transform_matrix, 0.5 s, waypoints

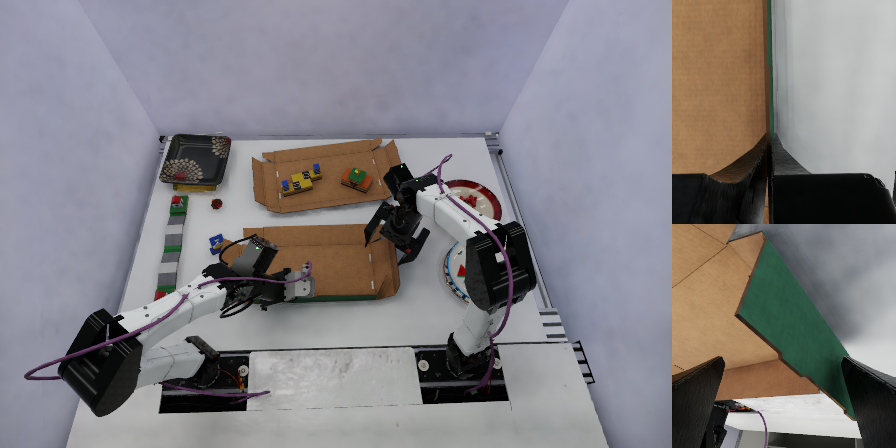R 275 -141 84, 2 17 -98, -55 -82 -16, 92. L 167 108 46, 8 -63 -77, -100 -1 -9, 2. Camera -158 4 953, 51 -2 -86, -3 -100 1
right matrix: 0.837 -0.547 0.019 0.275 -0.542 -0.822 0.175 -0.141 -0.080 -0.156 -0.984 0.084; gripper: 0.092
left matrix: -0.053 -0.996 0.075 0.167 -0.775 -0.006 -0.631 0.108 0.629 -0.092 -0.772 0.046; gripper: 0.002

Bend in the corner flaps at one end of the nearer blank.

right matrix: 0.821 -0.571 -0.006 0.273 -0.569 -0.819 0.076 -0.090 -0.049 -0.059 -0.997 0.083
left matrix: -0.055 -0.996 0.074 0.165 -0.780 -0.004 -0.625 0.109 0.623 -0.092 -0.777 0.044; gripper: 0.000
